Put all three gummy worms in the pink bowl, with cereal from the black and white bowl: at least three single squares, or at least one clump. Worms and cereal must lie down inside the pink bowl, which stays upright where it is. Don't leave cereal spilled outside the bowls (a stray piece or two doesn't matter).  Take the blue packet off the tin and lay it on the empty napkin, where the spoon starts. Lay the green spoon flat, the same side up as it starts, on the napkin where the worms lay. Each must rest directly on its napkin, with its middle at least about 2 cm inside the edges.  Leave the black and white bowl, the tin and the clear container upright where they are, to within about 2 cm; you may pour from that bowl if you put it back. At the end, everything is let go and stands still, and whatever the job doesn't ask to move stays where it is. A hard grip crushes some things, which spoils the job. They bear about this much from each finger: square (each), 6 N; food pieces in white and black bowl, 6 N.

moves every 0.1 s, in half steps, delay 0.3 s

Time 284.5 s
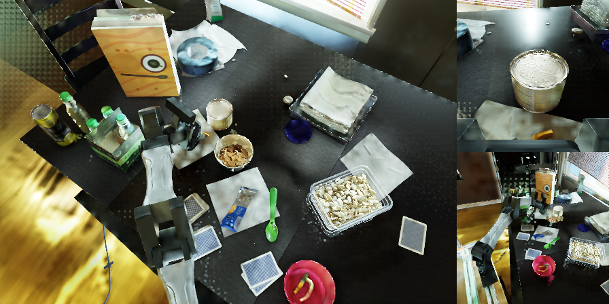C560 R477697383562544565573500431034

R501496498500500500495
R501496498498500499495
R501498496498500499495
R501498496498500499495
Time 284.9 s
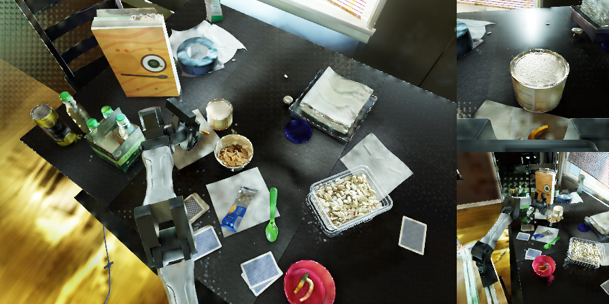C560 R477697384562544565573500431026

R501498496498500499495
R501498496498500499495
R501496496498500499495
R501498498498500499495
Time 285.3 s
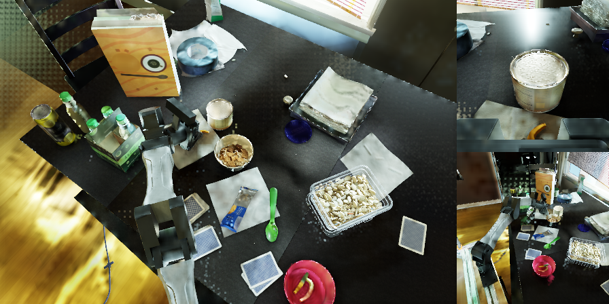C560 R477697384562543565573500431016

R501498498498500499495
R501496498498500499508
hold
R500486500502500501500
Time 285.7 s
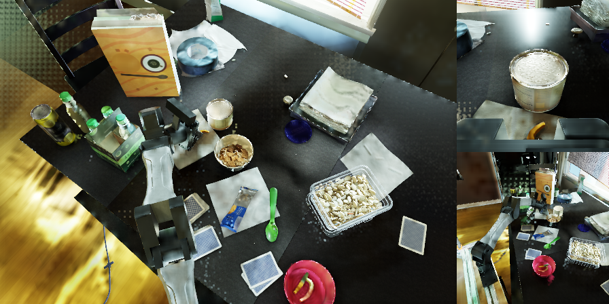C560 R477698383562543565573500431014

R499474502
R498458506506500502500
R496444511510500503500
R495428517515500505500
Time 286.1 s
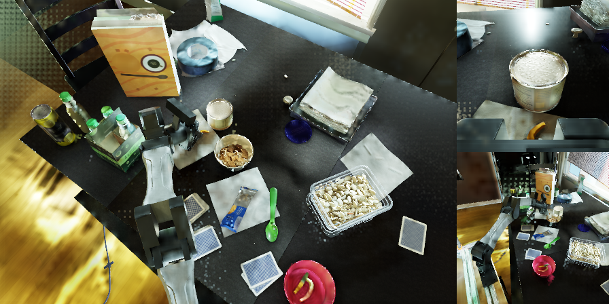C560 R477697383562544565573499431013

R493412523519500506500
R495394522522500505500
R497384518520500504500
R505376506517500505500
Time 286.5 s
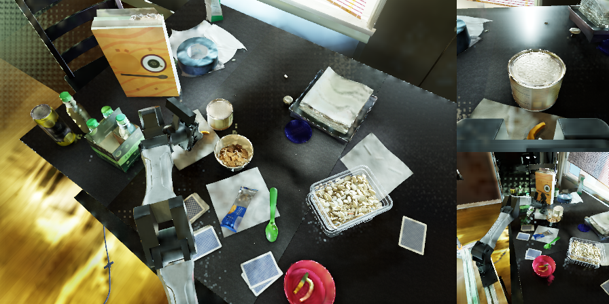C560 R478696382562545564573497431013

R511378491513500504500
R523390474510502503500
R532404464509502505500
R539422456506502506500
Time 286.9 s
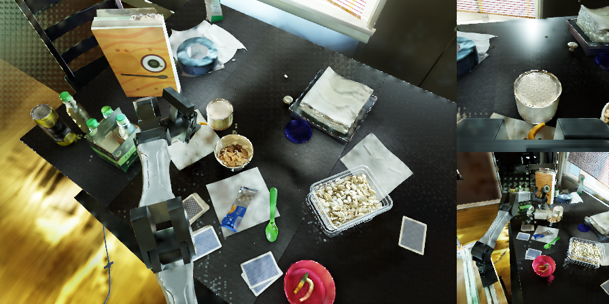C560 R478683382561543566573501432013

R542432454506502506500
R541438456510502507500
R538442458512500510500
R538446458513500511500
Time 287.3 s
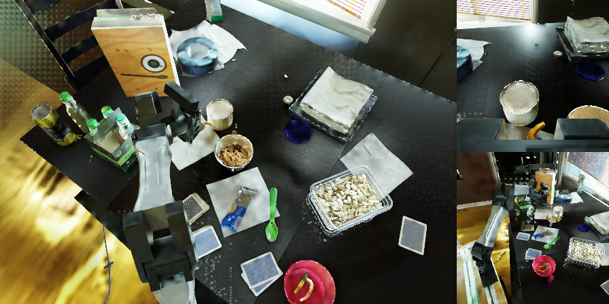C560 R483672373562546564572498431013

R539446462515500511500
R539450462515502511500
R539454462515502511500
R537460461513500511500
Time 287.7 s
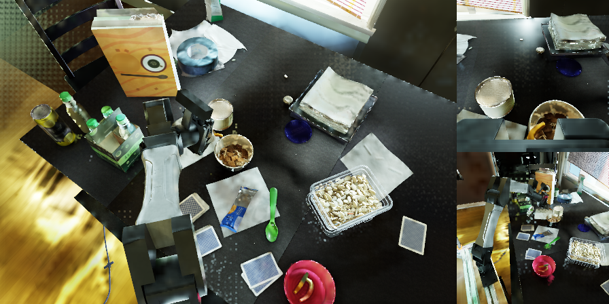C560 R491668360562551560572496430013

R538466459513500511500
R540470460513500511500
R540474460512500510500
R539476462512500510500
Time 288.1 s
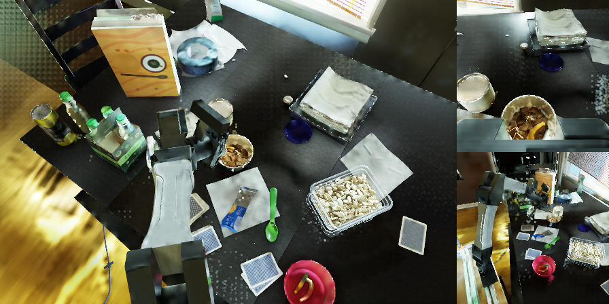C560 R498666347561555557570496429013

R539476462510500509500
R540480460510498509500
R540482460510498507500
R541488456508498507500
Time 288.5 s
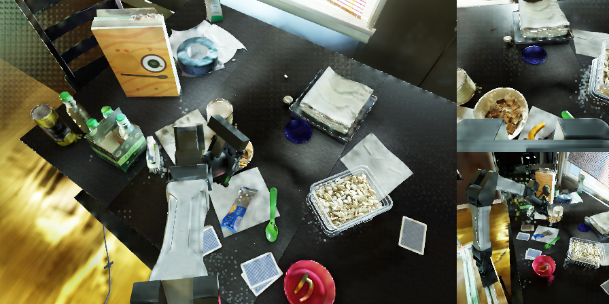C560 R506666335559560554569497428013

R542490461508498507500
R541490463508498507500
R543490463508498507500
R541492463509498505500
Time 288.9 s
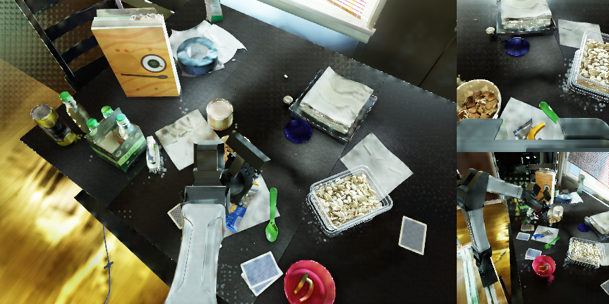C560 R513666322557565551568497427013

R544496461507496504500
R544498461507496504500
R545498462507496504500
R545500462508496502500
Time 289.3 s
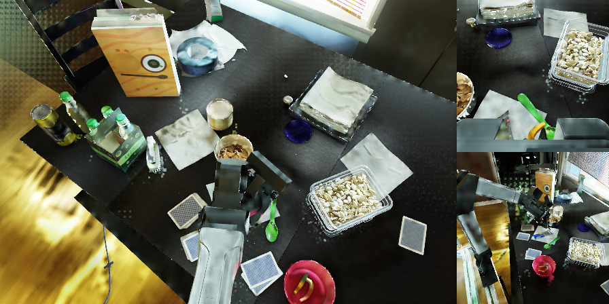C560 R521668310555569547567497426013

R545500464508496502500
R547502464508494500500
R549504465508494500500
R549506463509494499500
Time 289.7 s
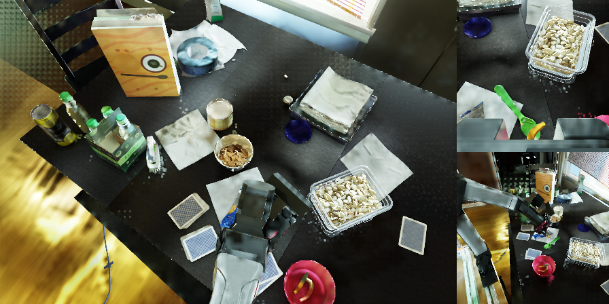C560 R528671298553573543566497425013

R551506466509492497500
R551506466510492495500
R554506469510492495500
R556508469511492493500
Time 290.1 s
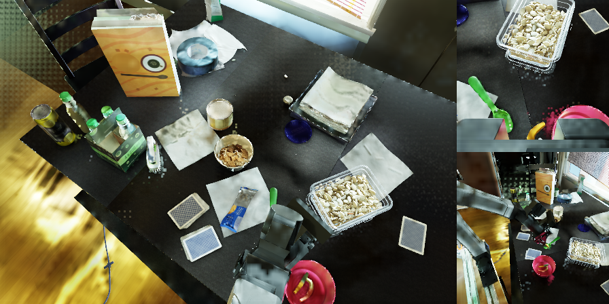C560 R535675285551577539564497424013

R557508472513490492500
R542500492514490490500
R539498502514490488500
R540496506515490486500
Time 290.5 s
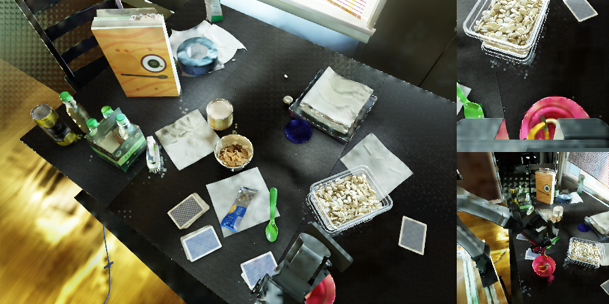C560 R541680274548579537564497423013

R539494510515492486500
R537498509513494485500
R534500519513494485500
R531504522512496487500
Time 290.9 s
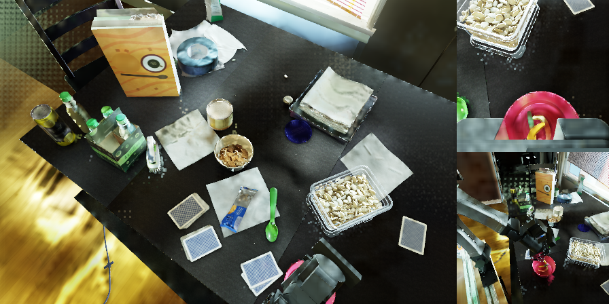C560 R544683268547580539565499424013

R531508522511498487500
R528510524510498488500
R525514520507498490500
R525512520507498490500
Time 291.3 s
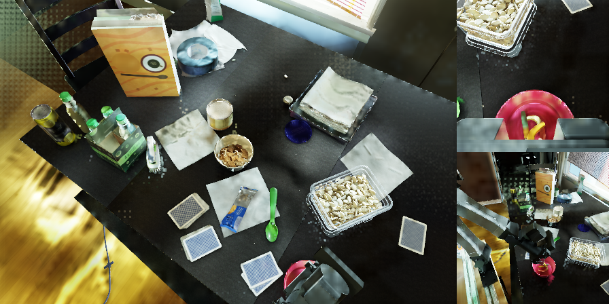C560 R545685267547578541566499425013

R525510520507498490500
R525508520509500490500
R525504520509500490500
R525500520509500490500
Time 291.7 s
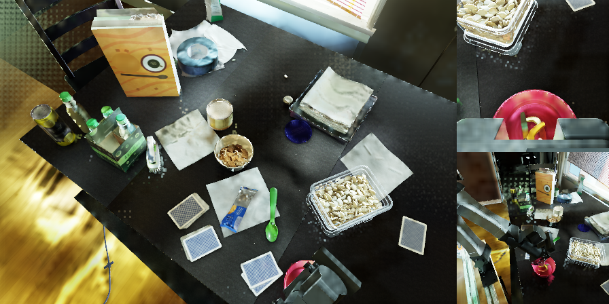C560 R546688267547578541567499426013

R523496520507500492500
R524496518507500492500
R522496517507500492514
R522496517507500492512
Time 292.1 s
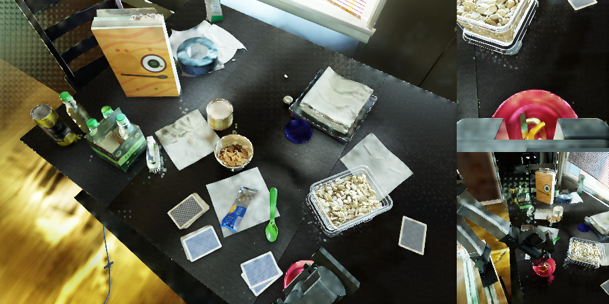C560 R546690267548577542567499426013

R520494517507500492505
R517492514506500494500
R512492508504500495500
R507494504
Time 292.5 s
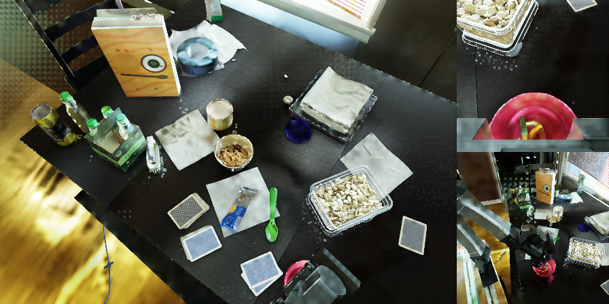C560 R547690268548576543567499426026

R503498503
hold
hold
hold
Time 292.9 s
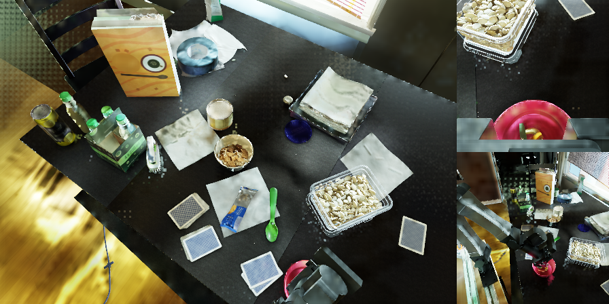C560 R549689270550574544567499426024

hold
R500486500
R500474500
R500458500
R502442501
R501432503
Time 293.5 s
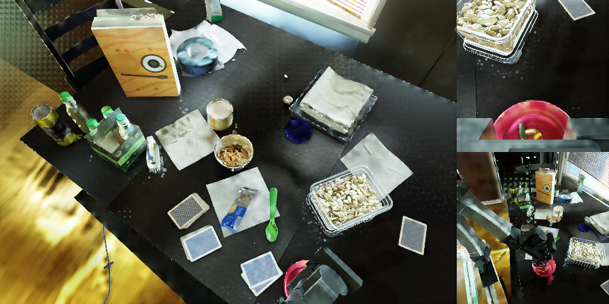C560 R549690270550574544567499426024

R498432499
R491446501
R484456505
R473468527497494503500
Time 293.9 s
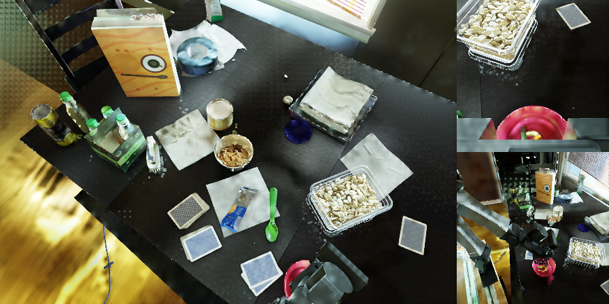C560 R550683271551573545567499426024

R464474547499490502500
R460480567502480501500
R465488573503476499500
R470498576503470499506
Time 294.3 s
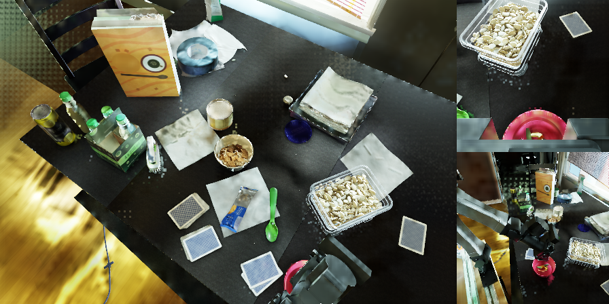C560 R548677274549573547570499429024

R470500583506462495506
R473496592511454493509
R473492600515448492505
R473492607517446493507
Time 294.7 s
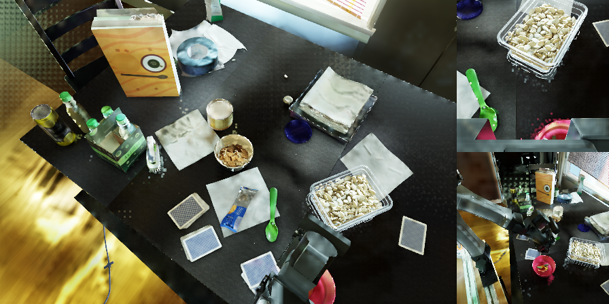C560 R541678284541574553580499440028

R472492609517446493500
R473494607517450493500
R476494597515456492500
R482492578513466492500
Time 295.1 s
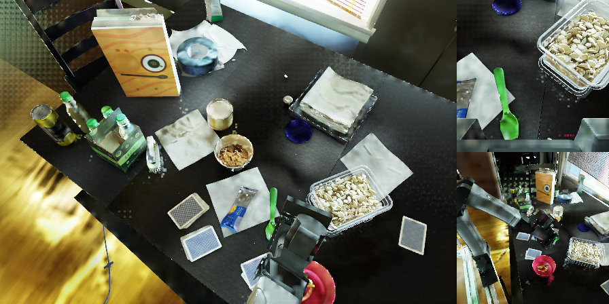C560 R537682296527573563592500461037

R485494567513476493500
R490494558510482495500
R492496552509488497500
R494494546508490496500
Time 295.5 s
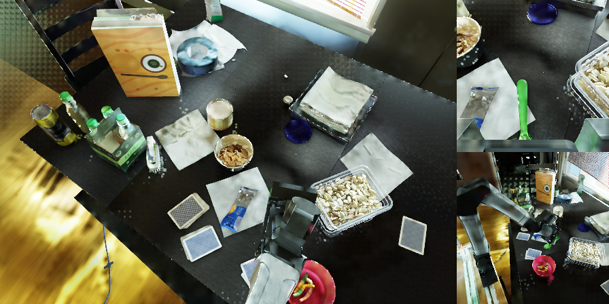C560 R533685308514570570598500480039

R495492542508492496500
R495490536508494496500
R498490533507494498500
R499494531505496497500
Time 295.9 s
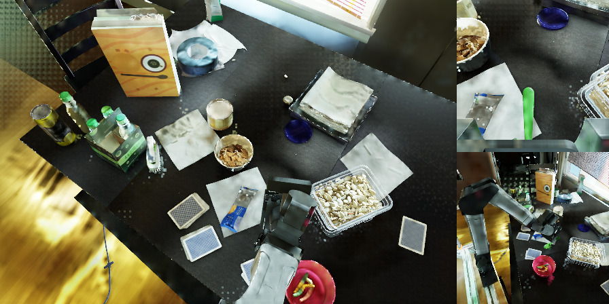C560 R532687313511569572599500485039

R501498532505496497500
R499498531505498497500
R499494525
R499488523
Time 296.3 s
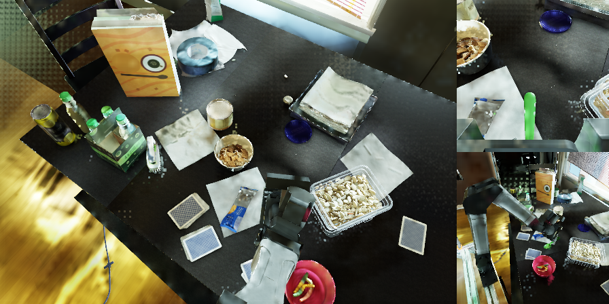C560 R532688315510568572599499487039

R500484521
R500486519
R501486517
R501488517
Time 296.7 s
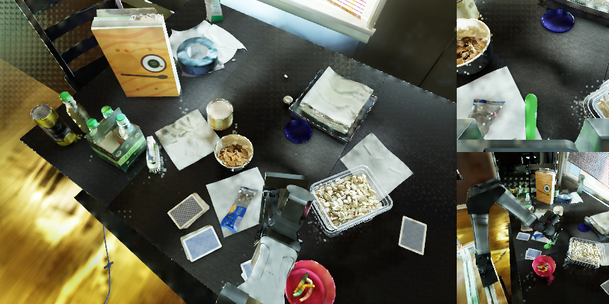C560 R532689316510568572599499487039

R500490515
R501494509
hold
hold
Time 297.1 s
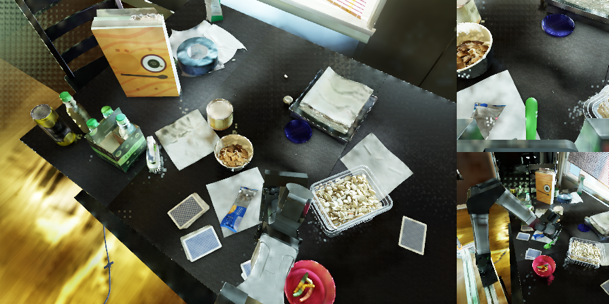C560 R532687318510567574599499488039

R503502499
R503502499
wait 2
R500506506
R502512513
R502520521499498502500
R502524526
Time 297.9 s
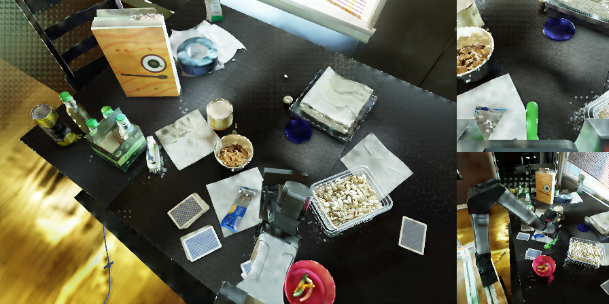C560 R532687319510566574599498489039

R502514520
R500514515
R498512512
R498516512
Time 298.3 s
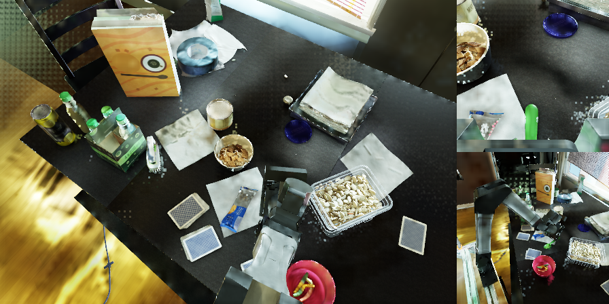C560 R532691322509568573599499489039

R498518508
R498516506
R499512504
R497514501
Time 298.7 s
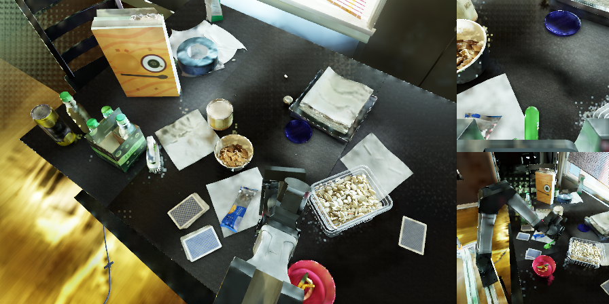C560 R532694323508568573599499489039

R495516496
R494514494
R492512491
R493512489
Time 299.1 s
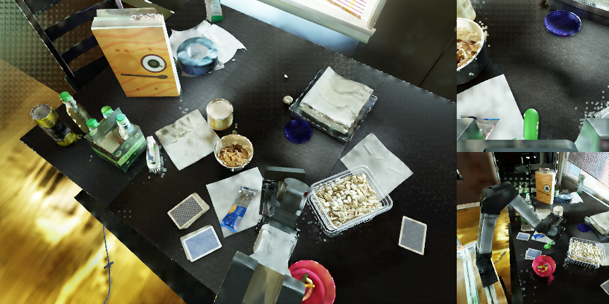C560 R533695324509567574599499489039

R491514489
R492514487
R492514487
R495510490
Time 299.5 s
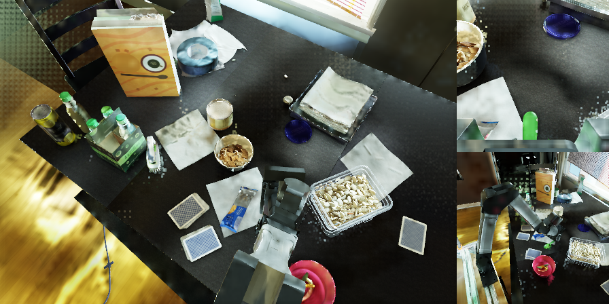C560 R533695325509565575599498489039

R497506495
hold
hold
R501502498500500500495
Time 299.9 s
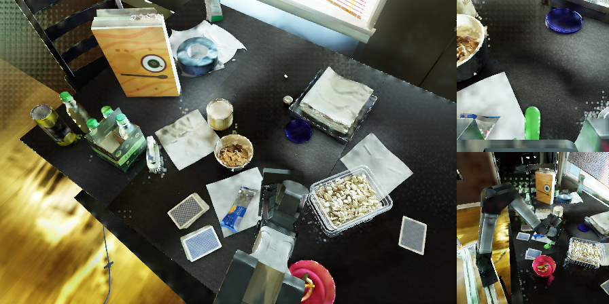C560 R532696324509566574599499489039

R500502500500500500495
R500502500500500500492
R502500501500500500492
R502500501501500498495
R502498501501500498492
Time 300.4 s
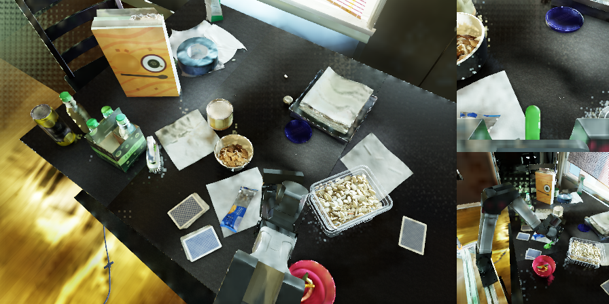C560 R532697323509567574599499489032

R502500501500500500492
R500500500500500500492
R500500500500500500493
R500500500500500500495
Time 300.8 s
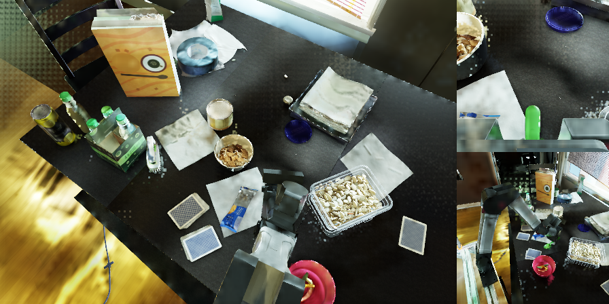C560 R532697324509567574599499489018

R500500500500500500493
R500500500500500500495
R501488503503500499495
R503476505505500497506
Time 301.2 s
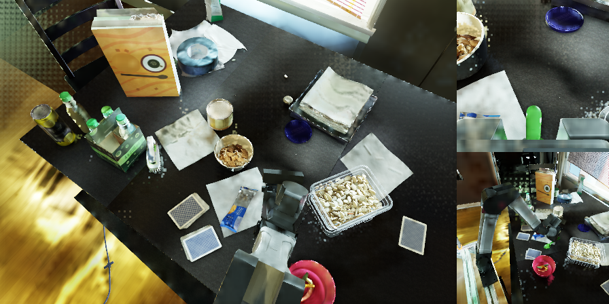C560 R532697324509567574599499489015

R503462509508500496500
R507448513513500493500
R507432517515500492500
R509418519519500491500
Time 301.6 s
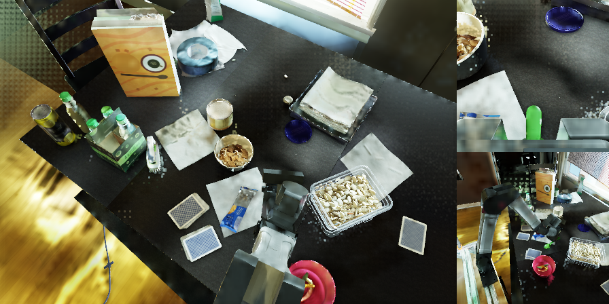C560 R532697324509567574599499489015

R508408521518500491500
R502408520515500492500
R487410527513500493500
R472412537508500496500
R457416551
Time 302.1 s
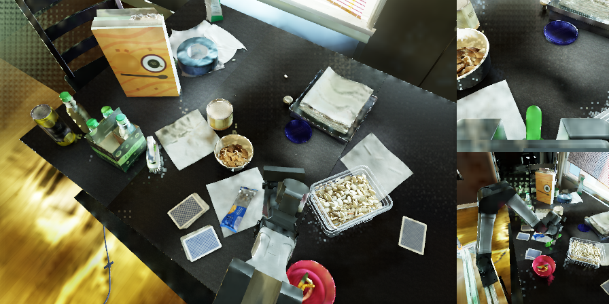C560 R533691325510563577599497489015

R452416560504500499500
R450424560
R449434555502502501500
R448450553497502501500
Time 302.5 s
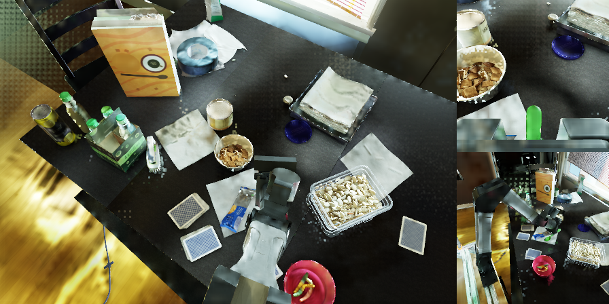C560 R527684331509561579600496492015

R446464552
R446480552493502502500
R445492548491502503500
R445496548489500503500
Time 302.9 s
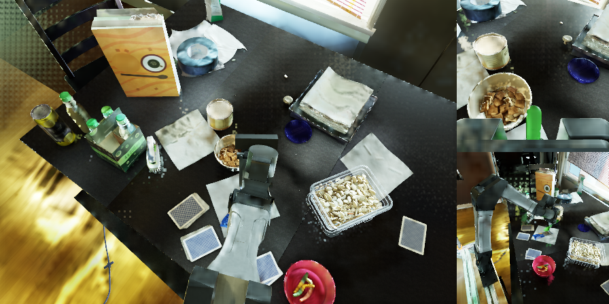C560 R517675341507558581600495494015

R447492550491500503500
R444490552491500501500
R444492552491500501500
R443496549491500501500
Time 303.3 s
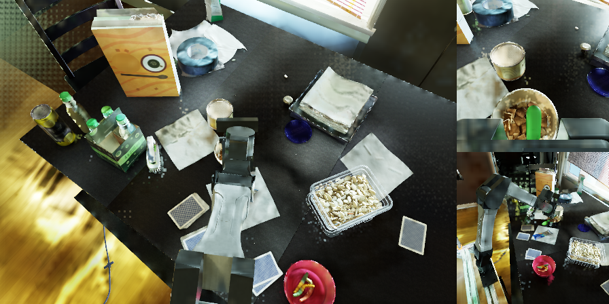C560 R506675351505560580600496497015

R443498547491500503500
R443502547491500503500
R443502547491500501500
R443504547491500501500
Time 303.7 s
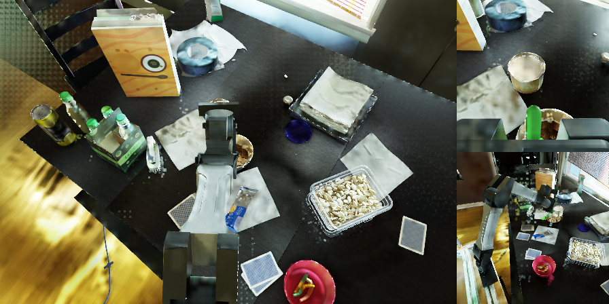C560 R496674360502561579600497500015

R444506545491500501500
R444510545489500501500
R446514544489502501500
R447520542489502501500
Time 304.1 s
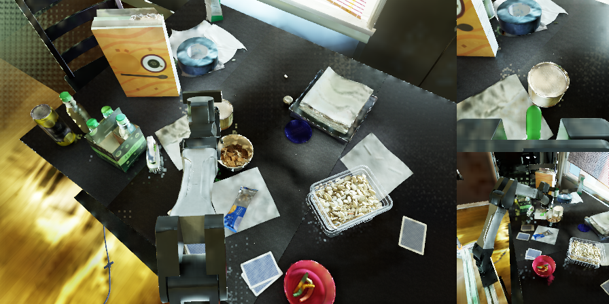C560 R485676370499563578600498503015

R446526538489502501500
R452536531489502501500
R459542525490504499500
R477532507490504499500
